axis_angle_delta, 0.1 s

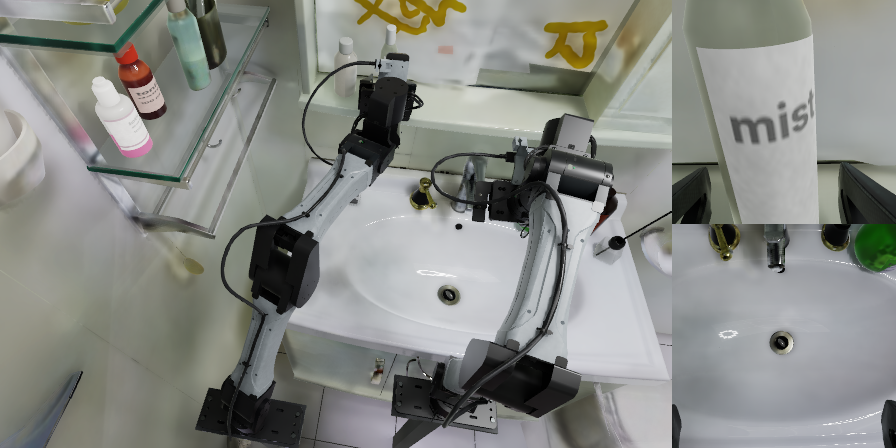R 256 -300 313, 46 -11 -88, -22 -98 1, 98. L 569 -122 374, 98 -17 -4, -17 -99 -2, 64. Camera -144 29 881, 57 -3 -82, -7 -100 -1

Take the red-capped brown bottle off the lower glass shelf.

right position: 0.0 0.0 0.0
left position: -1.1 0.3 1.2; rotation: -0.47 -0.67 0.57 0.9; gripper: 6.5
